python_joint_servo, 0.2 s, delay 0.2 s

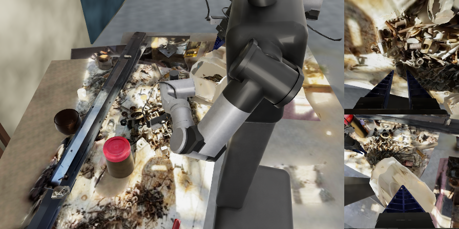R joints 52 -39 -42 -129 -94 70 -134, 141 -382 203, 45 37 -81, 42 -89 -18, 0. L joints -34 24 -58 -103 34 93 0, 224 46 34, 1 0 -100, 34 -94 1, 38. Camera 90 789 985, 14 -67 -73, -98 -21 0
right.servo_j([0.900, -0.683, -0.726, -2.244, -1.634, 1.215, -2.347])
right.gripper.move(0.000)
left.servo_j([-0.600, 0.419, -1.012, -1.790, 0.601, 1.626, -0.001])
left.gripper.move(0.038)

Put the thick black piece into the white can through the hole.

left.servo_j([-0.601, 0.414, -1.021, -1.760, 0.601, 1.606, 0.005])
left.gripper.move(0.023)
